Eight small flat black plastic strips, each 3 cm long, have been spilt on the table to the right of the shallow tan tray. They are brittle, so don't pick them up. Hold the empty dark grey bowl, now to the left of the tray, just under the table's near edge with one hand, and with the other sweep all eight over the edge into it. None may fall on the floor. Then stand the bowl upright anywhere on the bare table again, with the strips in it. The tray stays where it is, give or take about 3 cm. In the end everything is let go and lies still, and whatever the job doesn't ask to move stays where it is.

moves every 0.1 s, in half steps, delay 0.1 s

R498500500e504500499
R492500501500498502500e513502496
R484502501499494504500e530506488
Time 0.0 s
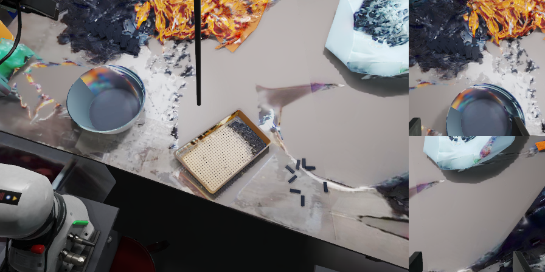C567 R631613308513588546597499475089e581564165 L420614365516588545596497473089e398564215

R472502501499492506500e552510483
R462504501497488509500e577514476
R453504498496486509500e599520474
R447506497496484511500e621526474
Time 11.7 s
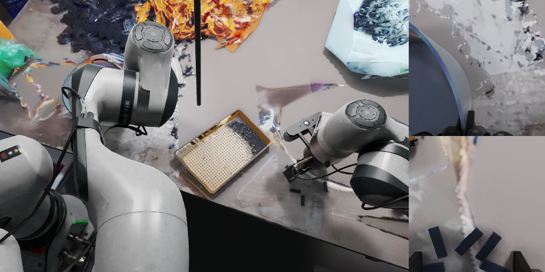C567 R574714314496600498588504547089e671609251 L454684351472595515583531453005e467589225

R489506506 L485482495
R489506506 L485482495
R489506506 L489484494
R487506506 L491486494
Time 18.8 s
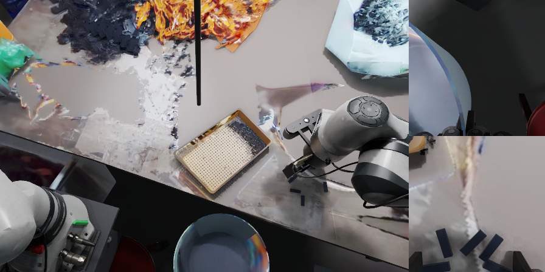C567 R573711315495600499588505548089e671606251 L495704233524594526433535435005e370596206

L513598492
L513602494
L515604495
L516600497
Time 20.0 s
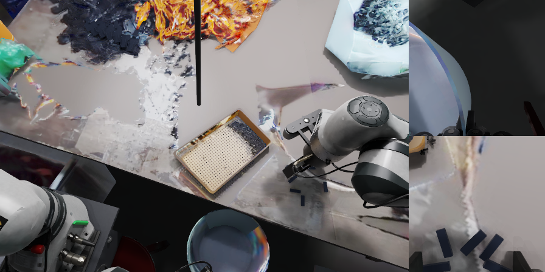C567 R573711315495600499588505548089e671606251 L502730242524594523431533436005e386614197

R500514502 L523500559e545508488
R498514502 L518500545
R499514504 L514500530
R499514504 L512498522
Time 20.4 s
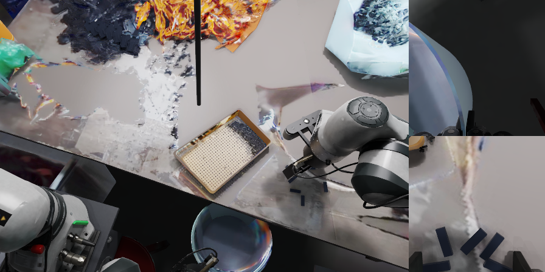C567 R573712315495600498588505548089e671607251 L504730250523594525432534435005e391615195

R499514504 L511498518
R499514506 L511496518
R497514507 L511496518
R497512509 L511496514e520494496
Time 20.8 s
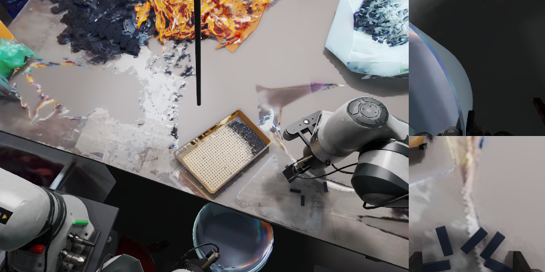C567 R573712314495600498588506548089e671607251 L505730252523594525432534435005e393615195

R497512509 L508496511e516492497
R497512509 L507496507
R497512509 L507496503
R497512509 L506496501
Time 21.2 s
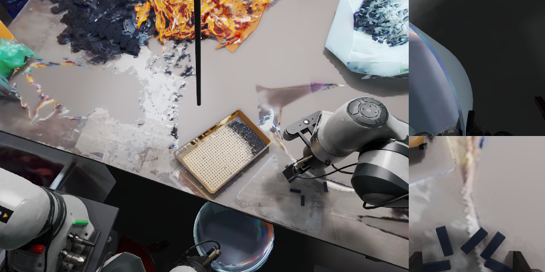C567 R573712314495600498588506548089e671607251 L506730254523594525432534435005e395615194

R497510509 L506496499
R496508509 L504496499
R495504507
R495502507
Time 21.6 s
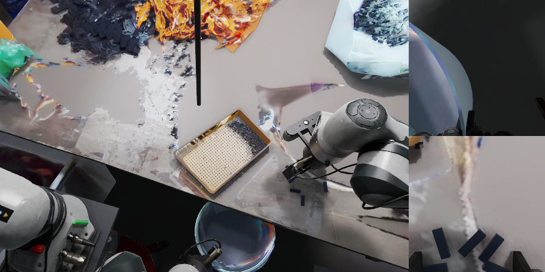C567 R573713315495600498588505548089e671608251 L507729254524594524432534435005e395615194

R497500505
R497500505
R497500505
R497500505
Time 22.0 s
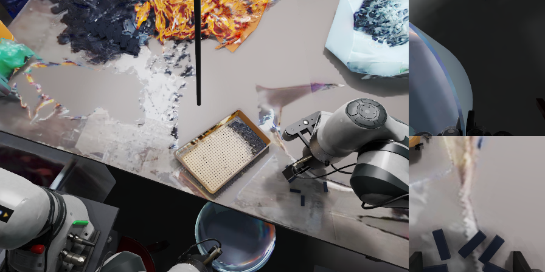C567 R573713315495600498588506548089e671608252 L507729254524594524431534435005e395615194

R497500505
R497500505
R497500505
R496500503
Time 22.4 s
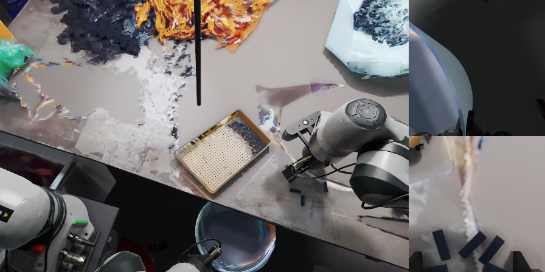C567 R573713315495600499588505548089e671608252 L507729254524594524431534436005e395615194

hold
hold
hold
hold
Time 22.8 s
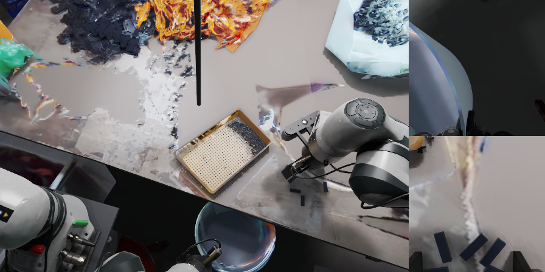C567 R572713315495600499587505549089e671608252 L507729254524594523432534435005e395614194

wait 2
R487500496500494500500
R472500491500488500500
R455500486500480498500
R442500482500472498500
R437500479500472498500
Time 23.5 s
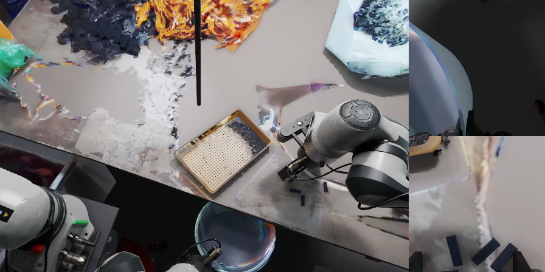C567 R568713314494600499585506552089e669608255 L507729254524594523432533435005e395614194

R439500476500476498500
R443500476498494498500
R445500475498510498500
R444500473498522498500
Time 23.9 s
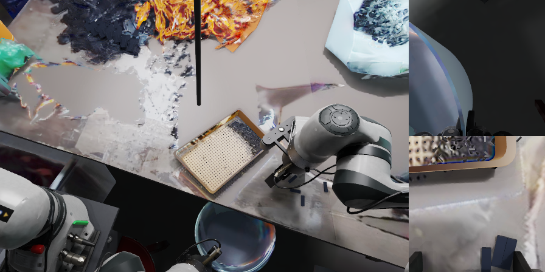C567 R558713311494600498580506560089e665608264 L507729254524594523432533435005e395614194

R444500469495526497500e472510548
R438500462495514497500e466508551
R438502458497502496500
R433502453497492496500
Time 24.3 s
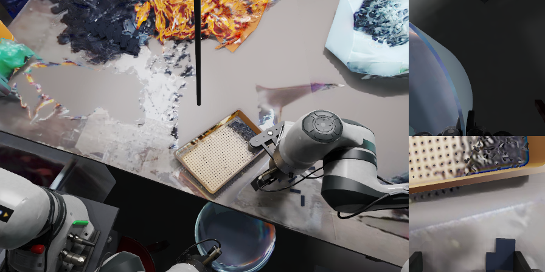C567 R549713307494600498585506553089e661609271 L507729254524594523432533435005e395614194

R432502449497486496500
R431500445499482496500
R433500443499478496500e445504559
R434500439499476496500e443502557
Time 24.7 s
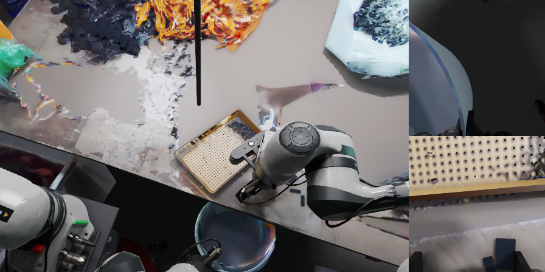C567 R538713299494600497580507559089e654609279 L507729254524594523432533435005e395614194

R438500438499474496500
R442500435499474496500
R444500435499474496500
R447500432499474496500
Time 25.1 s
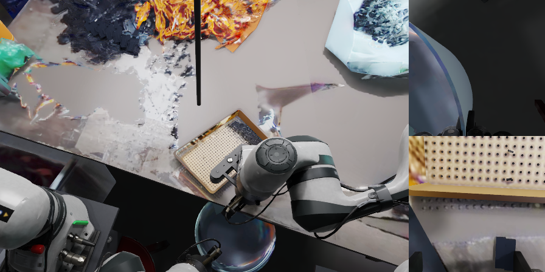C567 R527713290494600496571507570089e645610288 L507729254524594523432533435005e396614194

R449500430499474496500
R452500427501472496500
R454500425501472496500
R481474465501492496500
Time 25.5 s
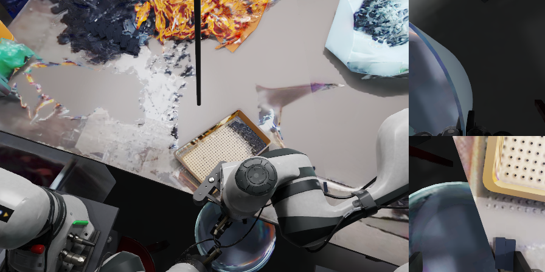C567 R518714279495600495560507580089e636610294 L507729254524594523432533435005e396614194

R509446503499514496500
R542442543500528498500
R568446563497532496500
R580460561497530496500
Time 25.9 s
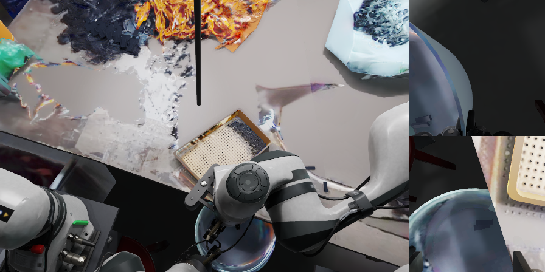C567 R516709280495600497562506578089e635610295 L507729254524594523432533435005e396614194

R591474553495530495500
R594480546495528495500
R586484537495524495500e566470439
R588486537497524494500e564468436
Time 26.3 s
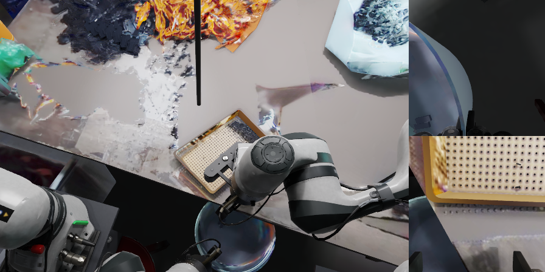C567 R526707291494600497575506566089e646609287 L507729254524594523431533435005e396614194

R590486535497524494500
R583486530497524496500
R587484529495526497500
R590484527496526499500
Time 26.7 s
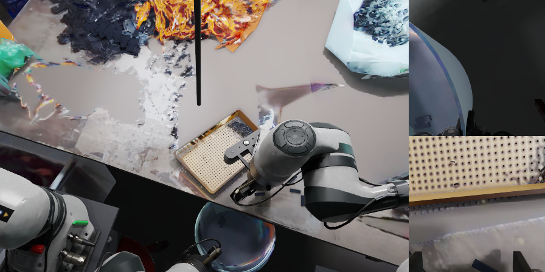C567 R535707299495600498582505557089e653608280 L506729254524594523431533435005e396614194

R585484521496524499500
R591484518496526499500
R592486516496526499500
R585486511496524499500
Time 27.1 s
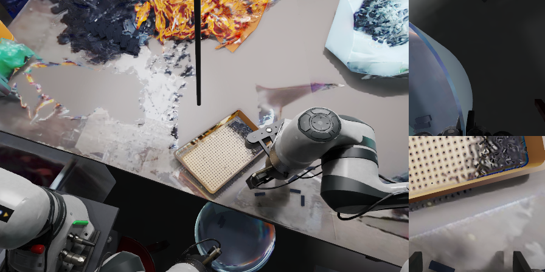C567 R548707307495600499590505543089e662606269 L506729254524594523431533435005e396614194

R589486508496524499500
R592486506494526499500
R586486501494524499500
R587490499494524499500
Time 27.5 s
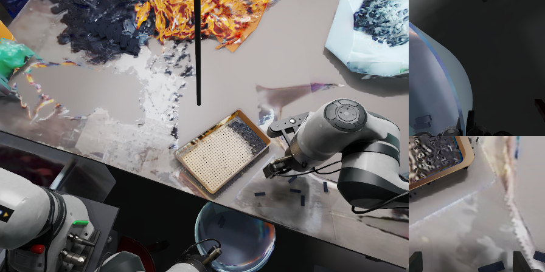C567 R561707312495600500595505530089e667605259 L506729254524594523431533435005e396614194

R582494495496522501500
R574496491496520501500
R563498487494516501500
R539508481494516501500
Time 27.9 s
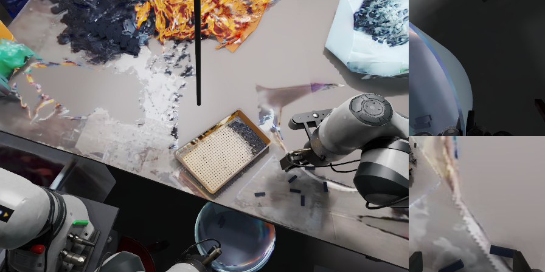C567 R573707315495600500598505518089e671604250 L506729254524594523431533435005e396614194

R520516478494516501500
R508522476496516501500
R503520481498516498500
R504516487500514498500
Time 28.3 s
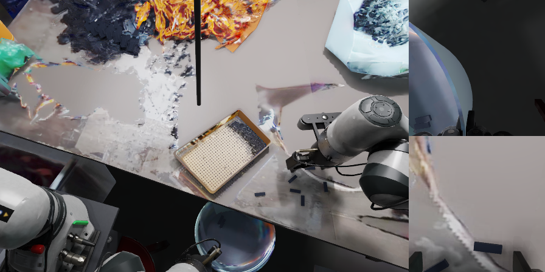C567 R576709314494600499599507510089e672604247 L506729254524594523431533435005e396614194

R502516489500510498500
R500516490
R499518492
R499514494
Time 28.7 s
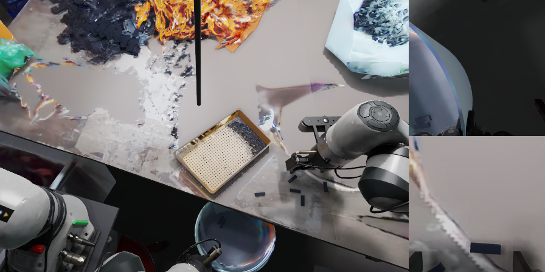C567 R577712314494600499600506506089e672605247 L507729254524594523431533435005e396614194

R499508496
R500504498
hold
hold
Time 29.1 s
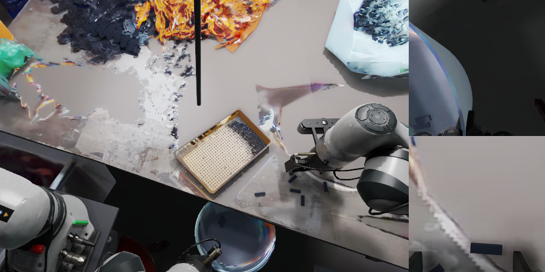C567 R576713313494600499600506506089e672605247 L507729254524594523431533435005e396614194

R491500496500486498500
R481500495502470498500
R472500493502456500500
R470500491502448500500
R465500488500460498500
R461500487500474498500
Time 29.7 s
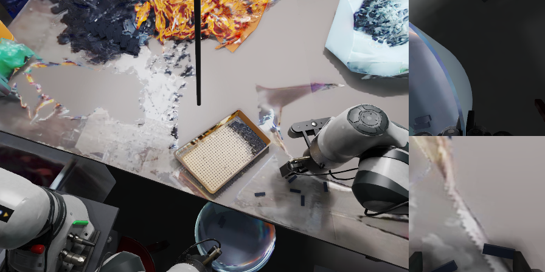C567 R572713312494600499597506523089e671605251 L507729254524594523432533435005e396614194

R454500484498490498500
R450500481498500498500
R445500477498502498500
R445500475498498498500
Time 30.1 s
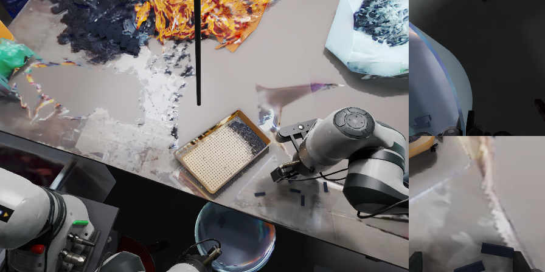C567 R565713310494600499595506530089e668605257 L507729254524594523432533435005e396614194

R442500474
R442500472498494498500
R441502468
R441502464497500496500
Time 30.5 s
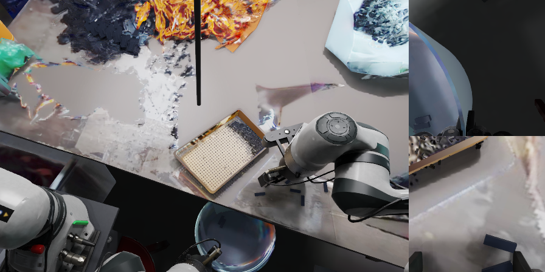C567 R556713306494600498595507532089e664606265 L507729254524594523432533435005e396614194

R436502459
R433502453
R437500452497486496500
R441500452499472496500
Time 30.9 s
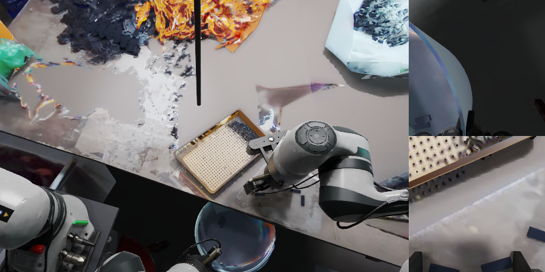C567 R545714301494600497594507533089e659608273 L507729254524594523432533435005e396614194

R447500453500460498500
R451500454502452498500e457504546
R453498454502446498500e457502544
R455498453502444498500
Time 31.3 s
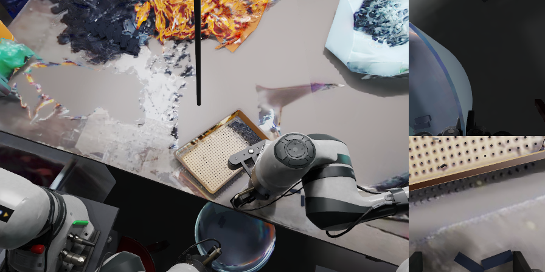C567 R536714294494600497587507549089e653609281 L507729254524594523432533435005e396614194

R454500449502450498500
R454500445502454498500
R455500441500460498500
R454500435500464498500
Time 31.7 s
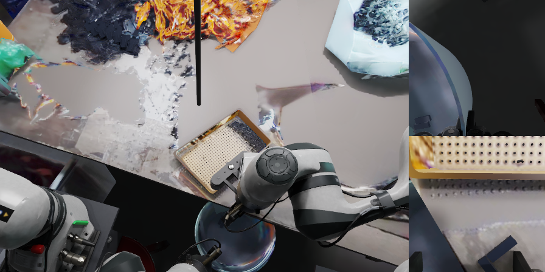C567 R527714286495600496573506568089e645609288 L507729254524594523432533435005e396614194

R455500431499466496500e442516541
R457500429499466496500
R485474464499490496500
R515446503499514496500
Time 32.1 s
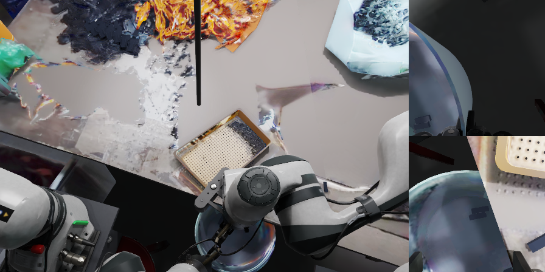C567 R519714275496600495562506578089e637609293 L507729254524594523432533435005e396614194

R550442540499532496500
R577446555497540496500
R590460551495538497500
R600474545495538497500
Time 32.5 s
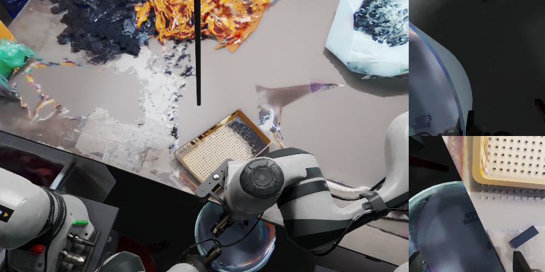C567 R522708282495600497571506570089e641608291 L507729254524594523432533435005e396614194

R600480539495538495500
R593484530495534495500
R592486526495534495500
R594486524495536495500
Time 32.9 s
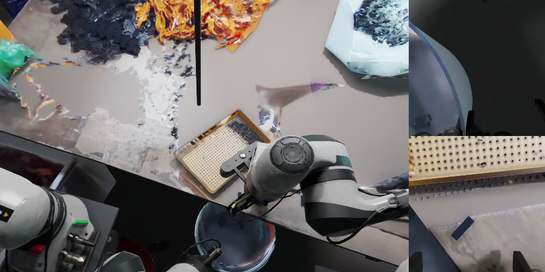C567 R534707291494600497583507556089e653607280 L507729254524594523432533435005e396614194

R587486519495534497500
R593486518495536497500
R594486516495538497500
R587486509496534499500
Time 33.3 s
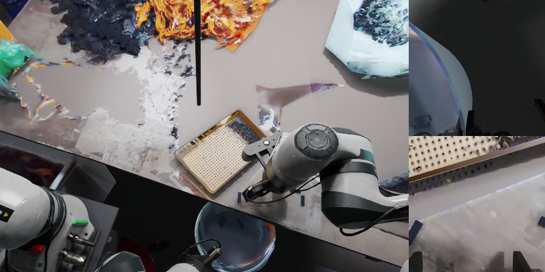C567 R546707298494600498591506540089e661606269 L507729254524594523432533435005e396614194

R591486506496536499500
R594486501496538499500
R587486497496534499500
R590486494496536499500
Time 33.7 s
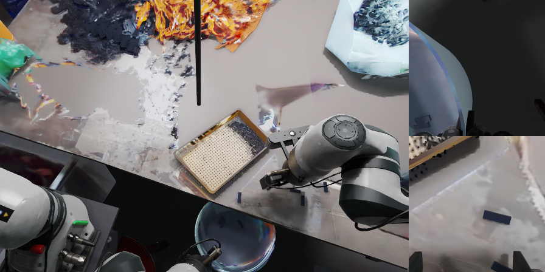C567 R559707303494600499597506523089e668605257 L507729254524594523432533435005e396614194

R594488491494538499500
R583488489494534499500
R583492485494534499500
R576494480496532499500
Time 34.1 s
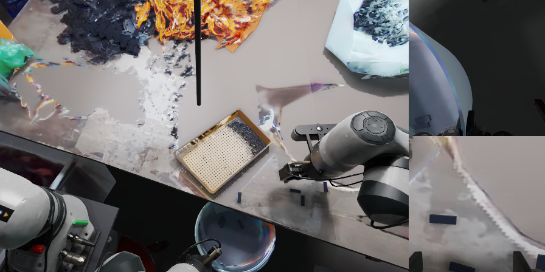C567 R572707306494600500600506506089e672603245 L507729254524594523432533435005e396614194

R569496477496530499500
R557498476496524501500
R536510473496526501500
R518518474496526501500
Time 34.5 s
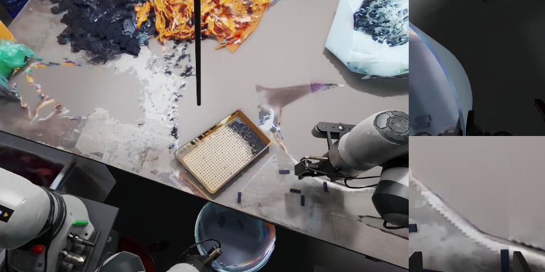C567 R582707307494600500599506491089e674601235 L507729254524594523432533435005e396614194

R506524477496526499500
R501522482498522498500
R499518486498518498500
R498516488498510498500
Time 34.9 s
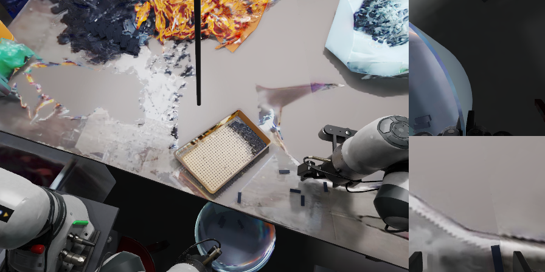C567 R583710305494600499598506479089e674602233 L507729254524594523432533435005e396614194

R498516490
R499518494
R499516496
R500510498
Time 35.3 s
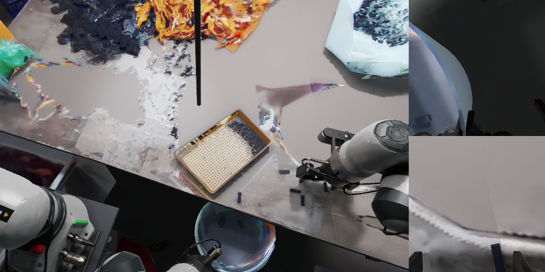C567 R583712304494600499597505476089e674603234 L507729254524594523432533435005e396614194

R500506498
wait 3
R485502497500496500500
R470502493500490500500
R454502490500478500500
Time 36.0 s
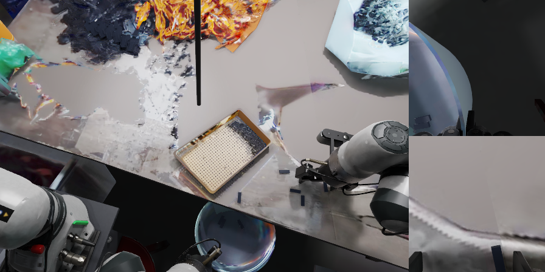C567 R583714304494600499597505477089e674603235 L507729254524594523432533435005e396614194

R443500488500470500500
R438500485500458500500
R440500482500452500500
R444500480500454500500
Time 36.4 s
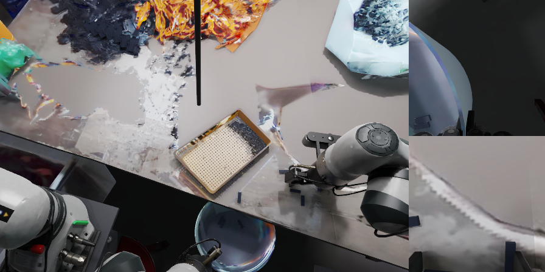C567 R575714302495600499599505490089e673603243 L507729254524594523432533435005e396614194

R445500479500458500500
R447500477500462500500
R447500475500464500500
R444500471500462500500 Le508492499
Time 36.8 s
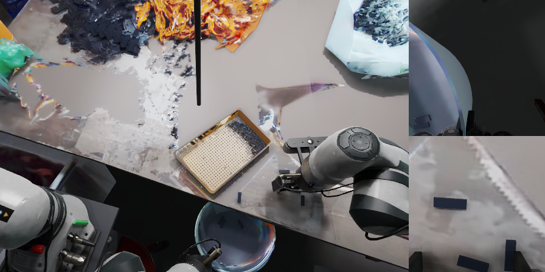C567 R566714300495600499599506510089e670603252 L507729254524594523432533435005e396614194

R443500467500458500500 Le508492499
R440502462500452498500
R440502458500448498500
R441500454500446498500
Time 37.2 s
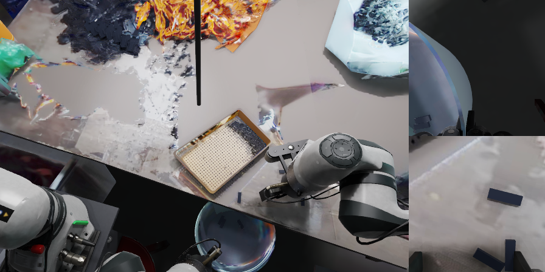C567 R556714296494600498596506529089e666604261 L507729254524594523432533435005e396614194

R443500453500444498500
R449500454500444498500
R453500456500444498500
R456500457500444498500
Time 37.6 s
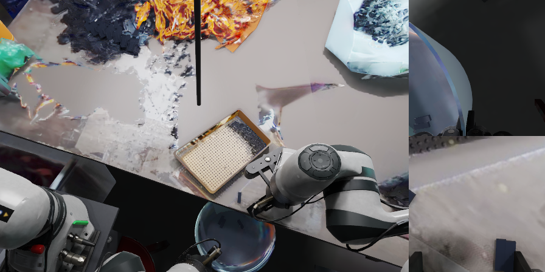C567 R546714289495600497585506552089e661605270 L507729254524594523432533435005e396614194

R458500457500444498500
R459500454500444500500
R459500454502444500500
R458500449502450498500
